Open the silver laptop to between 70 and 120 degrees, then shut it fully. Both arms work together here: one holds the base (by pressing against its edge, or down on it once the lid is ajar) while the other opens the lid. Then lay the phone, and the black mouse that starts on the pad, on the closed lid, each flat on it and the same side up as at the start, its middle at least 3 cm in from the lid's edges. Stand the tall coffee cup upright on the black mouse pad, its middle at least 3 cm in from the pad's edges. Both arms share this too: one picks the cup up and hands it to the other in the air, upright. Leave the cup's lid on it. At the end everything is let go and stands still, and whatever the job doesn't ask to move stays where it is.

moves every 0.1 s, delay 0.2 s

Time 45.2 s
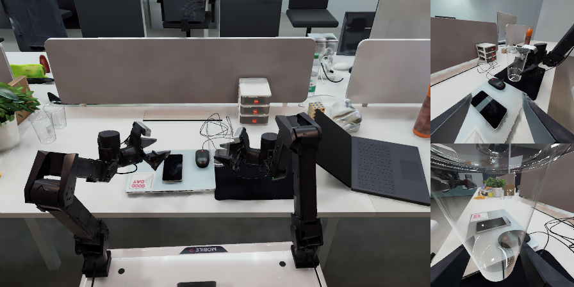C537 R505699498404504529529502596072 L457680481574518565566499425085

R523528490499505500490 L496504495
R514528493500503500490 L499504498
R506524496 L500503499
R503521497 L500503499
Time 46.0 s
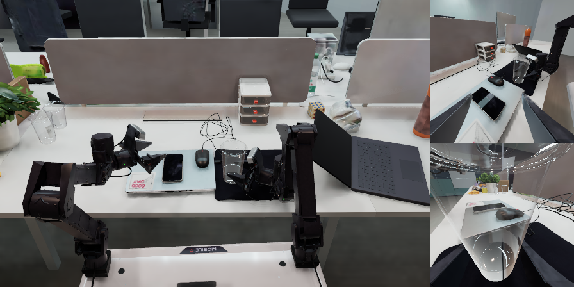C537 R516715494407503537537500593072 L454680478574519564565499424085

R501506497
R501507497497501499490
R501507498497501499490
R501507498497501499490
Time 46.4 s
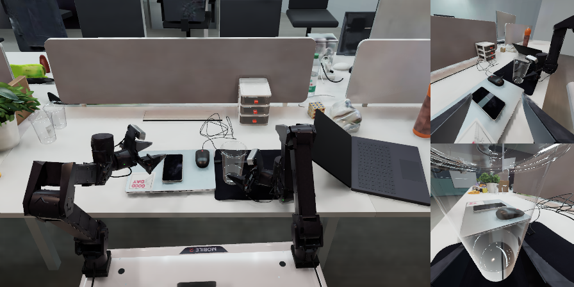C537 R516715494407503536536499593072 L454681478575519564565499424085

R501507498497500499490
R501506499497500499490
R500506499497500500490
R500505500497501500490
R501504500
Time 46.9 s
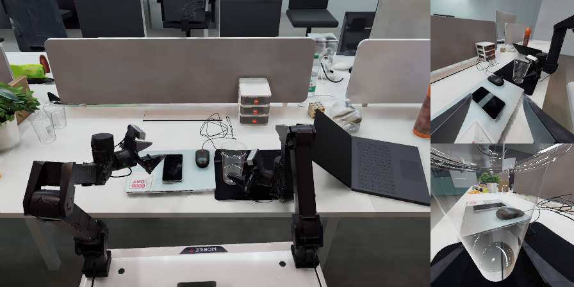C537 R516715494407503536536498593072 L454681478575519564565499424085

R500504499
R500504499
R500504499
R500504499
R500504499
R500504499
R500504499
R500504499
R500504499
R500504499497500500515
R500504499497500500515
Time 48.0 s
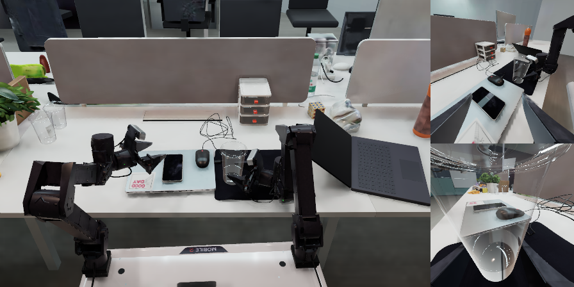C537 R516715494407503536536498593072 L454681478575519564565499424085

R500501499499499500510
R499493501504499500500
R499493500504499500500
R500494500503499501500
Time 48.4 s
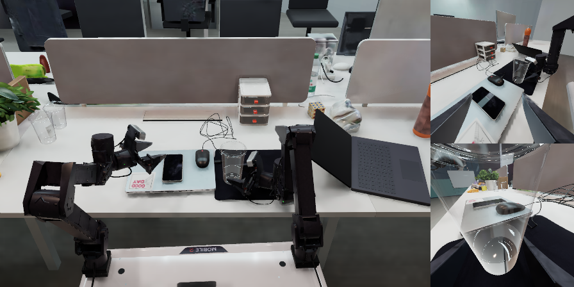C537 R517718494407506537537504593086 L454681478575519564565499424085

R500496500
R507496498
R514496494
R521493492
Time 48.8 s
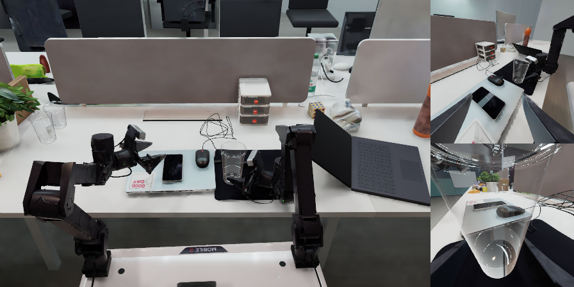C537 R517717493407504536536501593086 L454681478575519564565499424085

R524491491
R524486489500501499500
R523482488499503498500
R518474488498506496500
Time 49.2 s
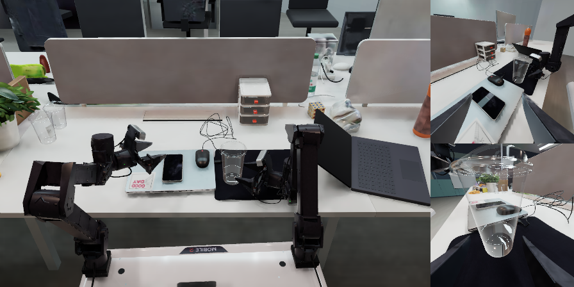C537 R525714490407504538538501593086 L454681478575519564565499424085

R514468488497509495500
R510470490496510495500
R510477492494510495500
R508487495494507496500
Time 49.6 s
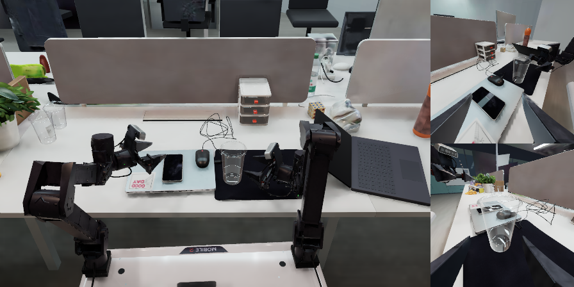C537 R532701485411508545545498589086 L454681478575519564565499424085

R505495497495505497500
R503500500496503499500
R502500501
R501501502
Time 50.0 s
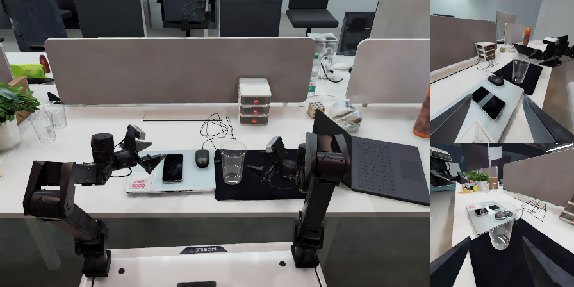C537 R534695483415514551552500586086 L454681478575519564565499424085

R501500502
R501500502
R501500502
hold
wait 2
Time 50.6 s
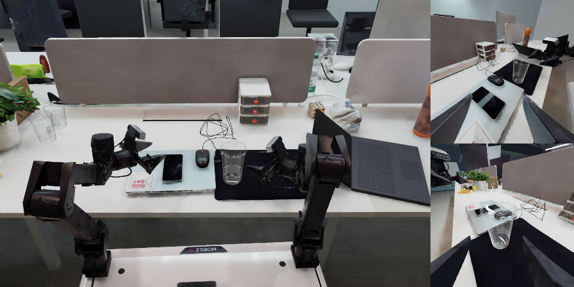C537 R534695483416514552552501585086 L454681478575519564565499424085

hold
hold
hold
hold
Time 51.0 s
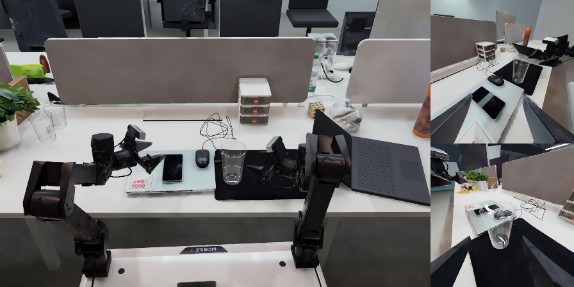C537 R534695483416515552552501585086 L454681478575519564565499424085

hold
hold
hold
hold
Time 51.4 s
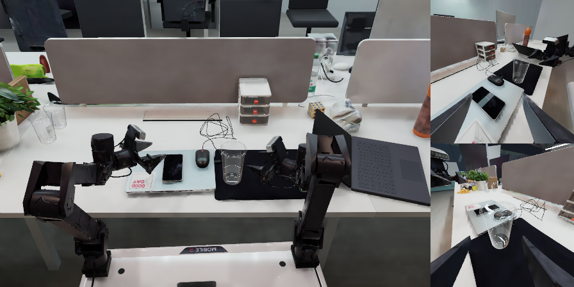C537 R534695483416515552553501585086 L454681478575519564565499424085

hold
hold
hold
hold
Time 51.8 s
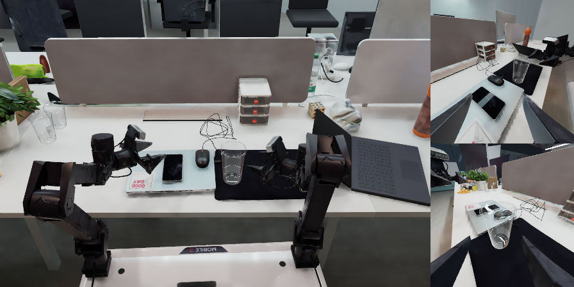C537 R534695483416515552553501585086 L454681478575519564565499424085

done
